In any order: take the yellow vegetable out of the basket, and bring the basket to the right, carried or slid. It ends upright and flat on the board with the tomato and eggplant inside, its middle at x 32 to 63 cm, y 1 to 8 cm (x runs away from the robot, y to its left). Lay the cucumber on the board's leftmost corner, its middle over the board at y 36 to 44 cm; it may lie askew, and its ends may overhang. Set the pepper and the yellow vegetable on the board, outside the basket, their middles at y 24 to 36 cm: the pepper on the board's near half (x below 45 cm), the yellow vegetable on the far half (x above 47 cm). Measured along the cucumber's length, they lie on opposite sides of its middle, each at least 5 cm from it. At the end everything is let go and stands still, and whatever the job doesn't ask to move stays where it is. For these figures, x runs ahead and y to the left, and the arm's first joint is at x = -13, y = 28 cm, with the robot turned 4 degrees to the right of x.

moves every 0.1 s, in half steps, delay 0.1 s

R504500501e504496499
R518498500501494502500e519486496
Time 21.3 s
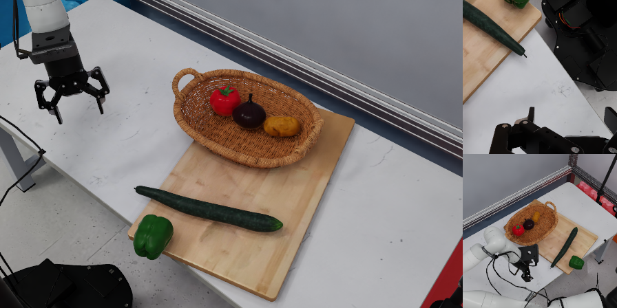C548 R416699453514594470404506474089e352636534

R539496501504488507500e542470490
R556496499506484510500e562454482
R570500499508478510500e576446475
R585502498512474511500e590440466
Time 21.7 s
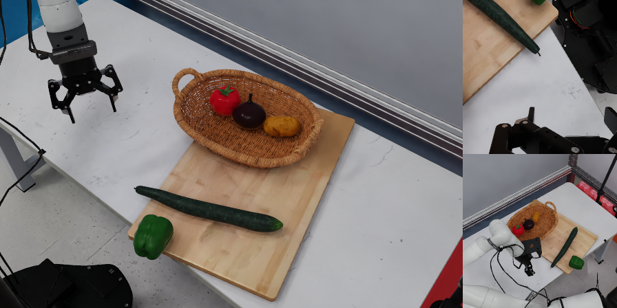C548 R427698454513596475408502461089e362629530

R596506496514474512500e604434453
R604512494516472510500e611434443
R608518495520468509500e615438431
R611524492521468505500e618442422
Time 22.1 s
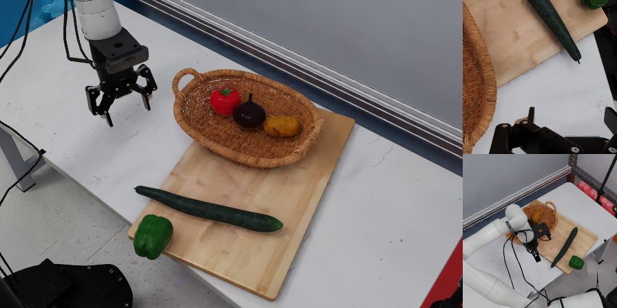C548 R448699454510599489420502440089e381618520

R610528490522472503500e613450414
R605528491522472501500e609458409
R599526489523474499500e601466407
R590526487521478497500e590474411
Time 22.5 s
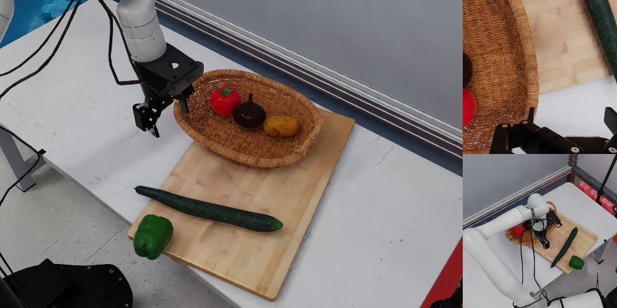C548 R470704454511599506435512425089e402609504

R578524486519482496500e576482418
R563520488515486496500e560488430
R547514491512490495500e542492446
R528508494507494498500e526496467
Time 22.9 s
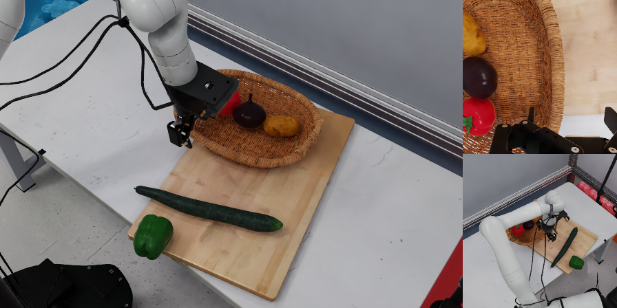C548 R484708452513597519445523420089e414606491

R509504498e512500484
hold
hold
hold
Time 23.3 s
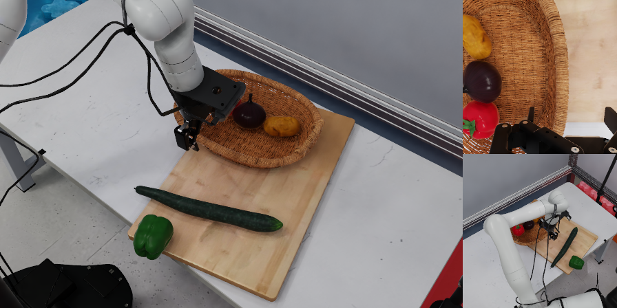C548 R485708451513597520446524419089e416605488

hold
R501512502502500500461
R505524505502498500461
R505530505500498500473
R505530505500500500492
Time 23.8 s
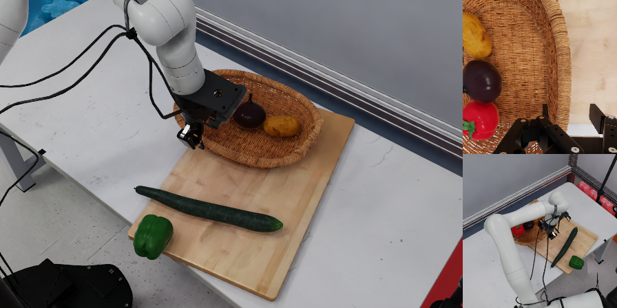C548 R486712452513597521447525419051e417607488

R505530505
R505530505500498500500
R503530505
R501522504
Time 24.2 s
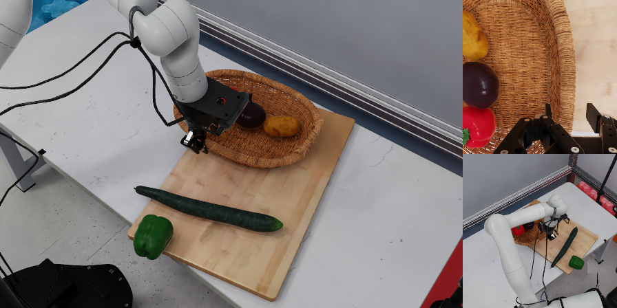C548 R487718454513597521447525419051e419609489

R501514502
R501510502
R502506500500500500460
R500502500500500502460
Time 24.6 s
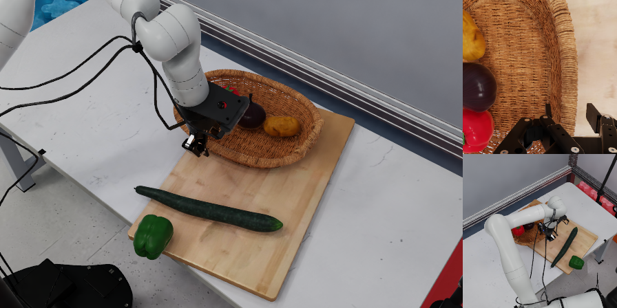C548 R487720454513597521447525419029e420610490

R500500500500500500463
R500500500500498500479
R500500500500500500479
R500500500500500500479
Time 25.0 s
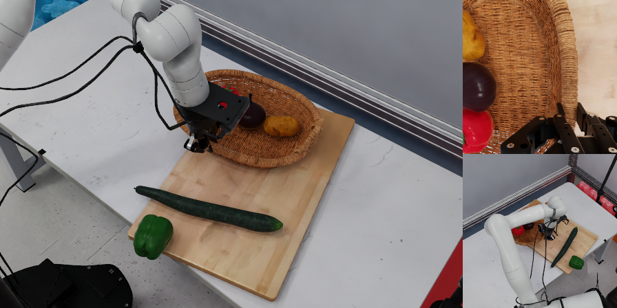C548 R487720454513597521448525418021e420610489

R503500497
R506498493
R512498484
R518500478
R521500474
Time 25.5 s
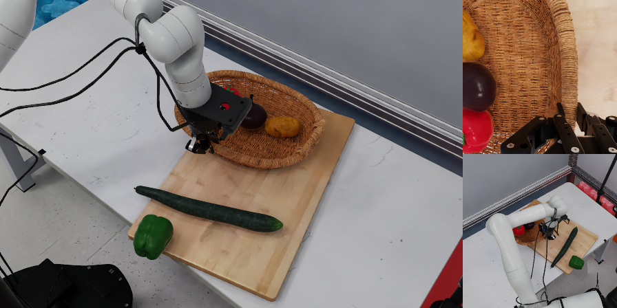C548 R489720452512597521448525418021e422611487

R521500472
R519500472
R519500472
R519500474
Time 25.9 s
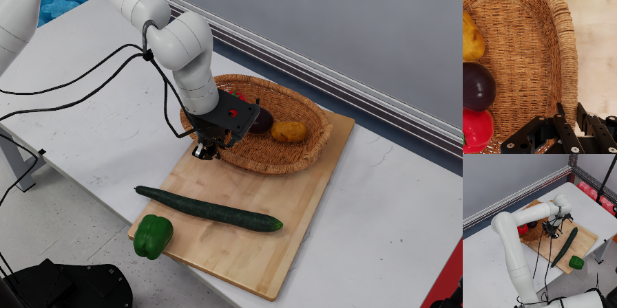C548 R493720448512597522448525418022e425611483

R519500474
R519500472
R519500472
R519500472
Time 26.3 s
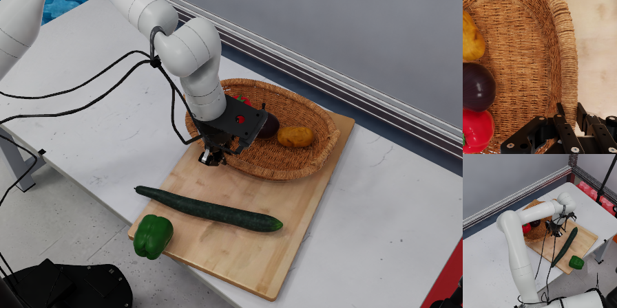C548 R497720443512597522448525418022e429612478

R519500472
R520500470
R519500474
R519500474
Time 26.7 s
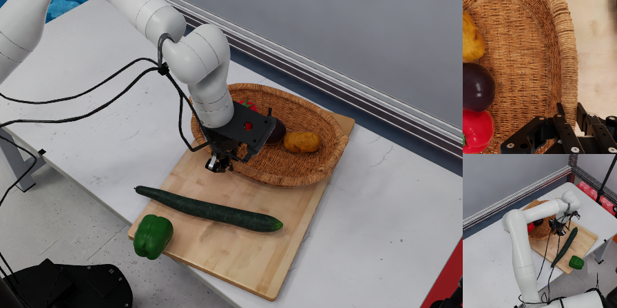C548 R501720438512597522448525418021e432613473

R519500474
R519500472
R520500470
R520500470
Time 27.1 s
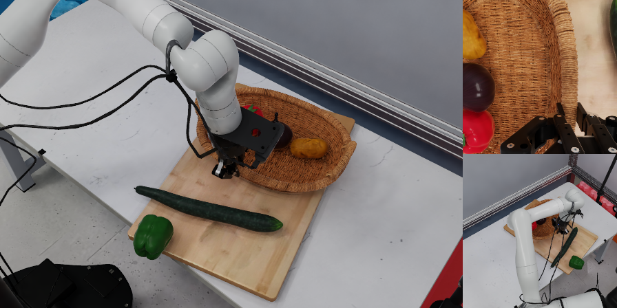C548 R504720434512597522448525418022e435613469

R519500472
R517500473
R517500473
R519500472
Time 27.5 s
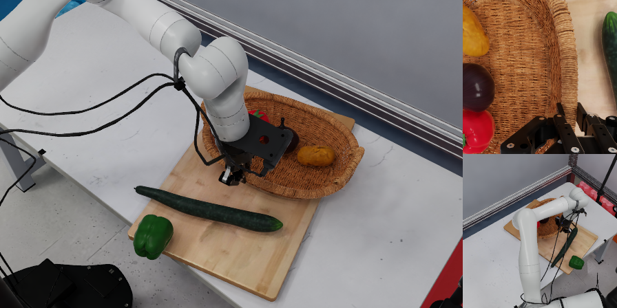C548 R508720429512597522448525418022e438615463

R519502472
R519502472
R519500472
R520502470
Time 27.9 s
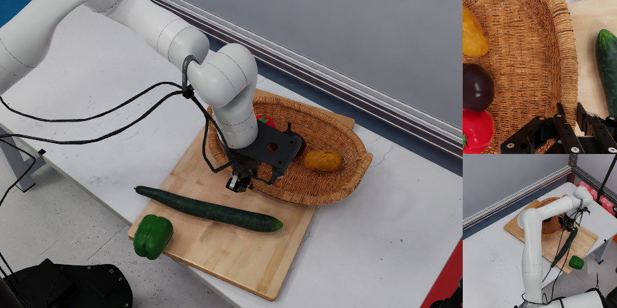C548 R511720425512597522448525418022e440616458

R517502471
R517502471
R517502471
R517502471
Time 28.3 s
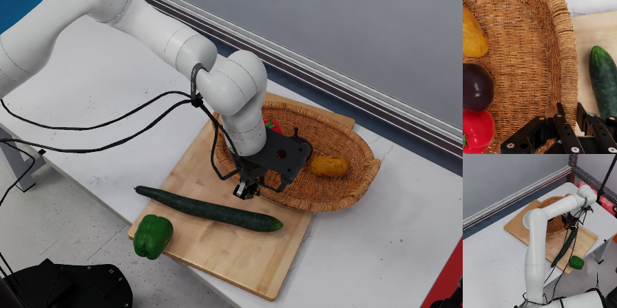C548 R515720421513597522448525418022e443618452

R519502472
R519502472
R517502471
R517502473
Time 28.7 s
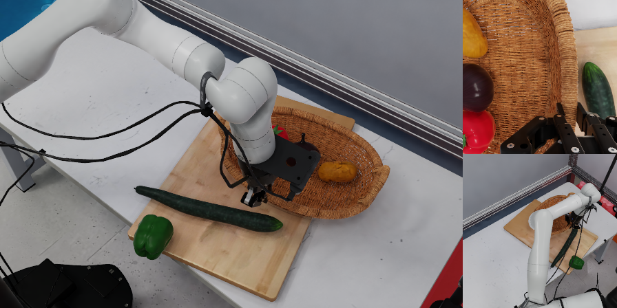C548 R519720416513597521448525418022e445620447

R511502480
R508502485
R504502491500500500529
R501502494500500500529
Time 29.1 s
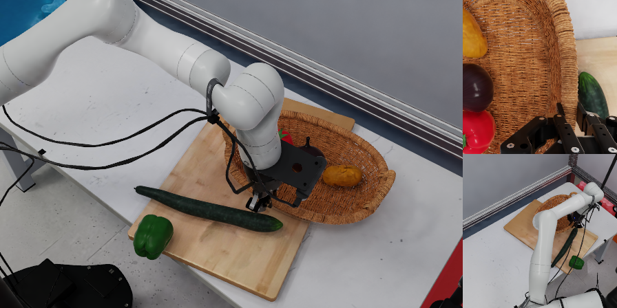C548 R520720413513597522448525418035e446621443

R501502496500500500524
R500500498500500500506
hold
hold
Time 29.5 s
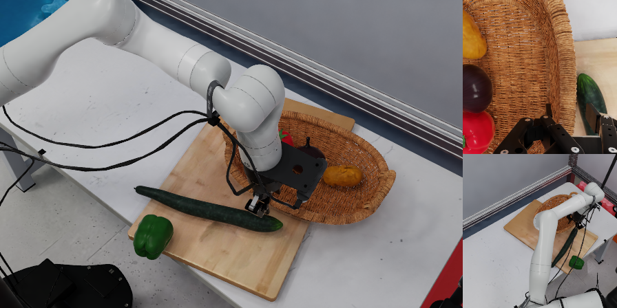C548 R520720413513597522448525418050e446621442

hold
R499486496
R498470493
R496458491
R495452488
R466434496494494499500
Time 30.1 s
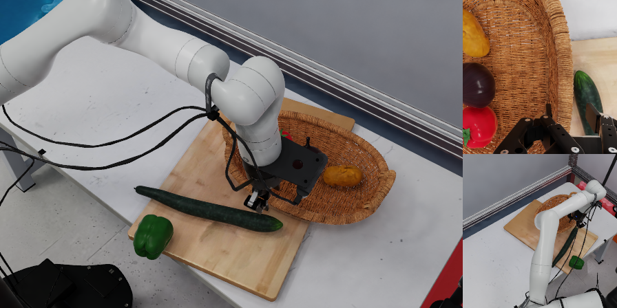C548 R519713412512597522448525418050e443617443

R435418505488486497500e456440561
R426406517487484495500
R425406519487484495500
R456442512493492496500
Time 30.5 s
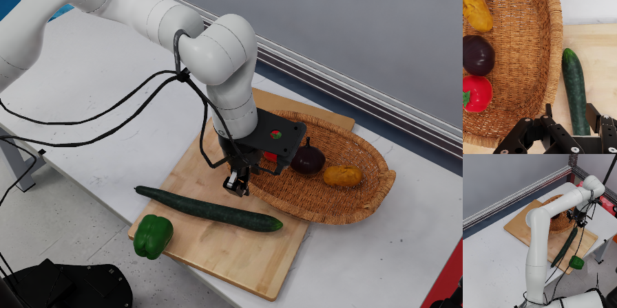C548 R504697412512598514458518411050e437608451

R490476508
hold
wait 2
R500504500e500500500
R495516503500498498500e498500508
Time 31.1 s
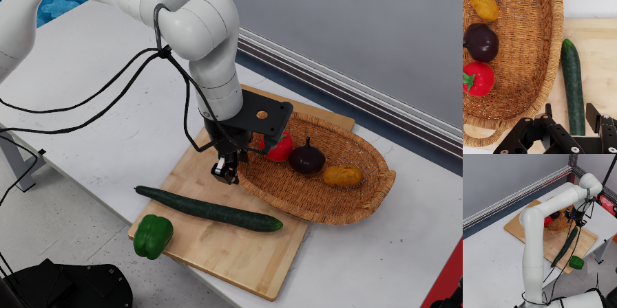C548 R503694413513598513458518411050e433604456

R490530506499494498500e495502519
R484544508499494498500e492502531
R475554510497494497500e491504539
R467562508495492497500e489504545
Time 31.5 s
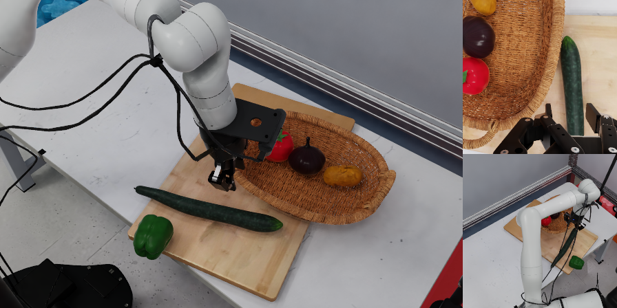C548 R500703413515598513463517409050e431605460

R458566510494492499500e487506546
R451566509494494501500e487506544
R449562506494494501500e488506542
R452554505494494501500e489506536
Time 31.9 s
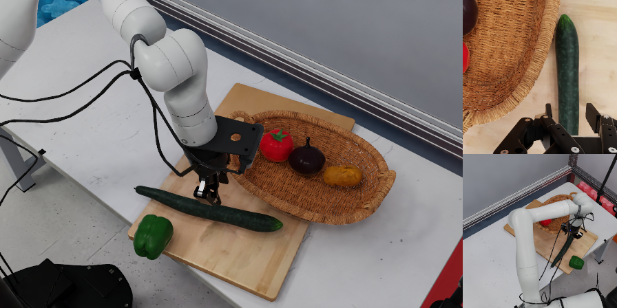C548 R491716414515598509468513406050e429606468

R460542503494496501500e491506529
R474524504e493504519
R491508504e498502508
hold
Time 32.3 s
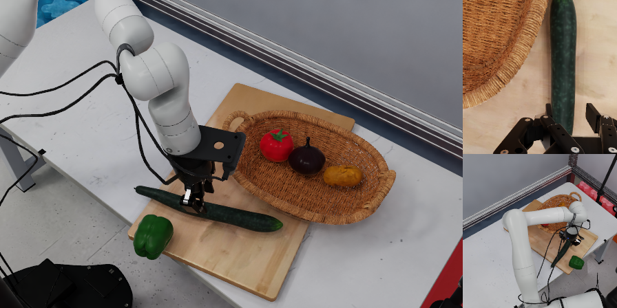C548 R485721414515599506470511405050e428606473

hold
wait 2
R501512502
R503524503
R501532502
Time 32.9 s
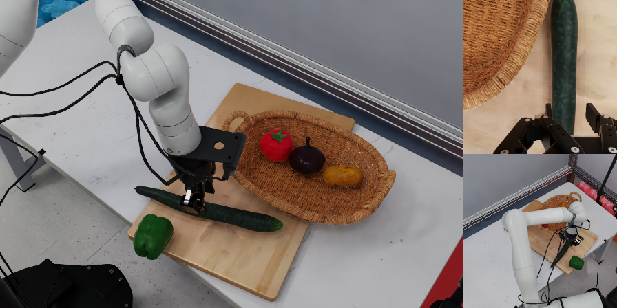C548 R486724415515599506470511405050e429608473

R501532502500500502500
R502532500
R502532500
R500530500
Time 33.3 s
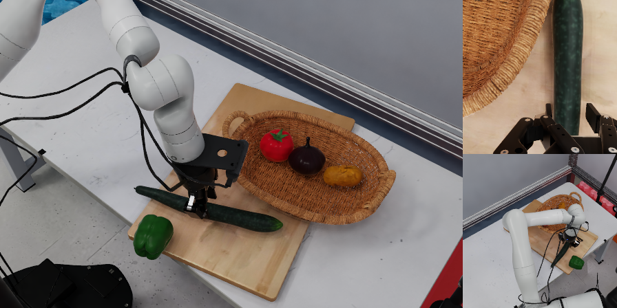C548 R487729415515599506470510405050e430610473

R500528502
R500520502
R500514500
R500508500500498502460
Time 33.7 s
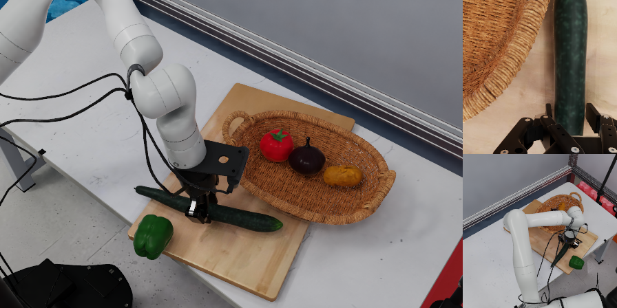C548 R487733415514599506470510405050e432612474

R498504500500498502460
R498502500500500500463
R498502500502500500466
R498502500502500500466
